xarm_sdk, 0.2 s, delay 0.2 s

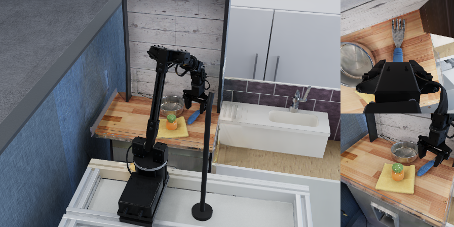R 354 -57 45, 2 1 -100, -27 -96 -1, 44. Camera -850 -272 895, 79 20 -58, 25 -97 0
arm.set_servo_cartesian([353.7, -57.5, 44.7, -179.3, -1.1, -15.6])
arm.set_gripper_position(749)

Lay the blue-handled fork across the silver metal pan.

arm.set_servo_cartesian([352.6, -57.5, 27.0, -179.6, 0.3, -15.4])
arm.set_gripper_position(755)
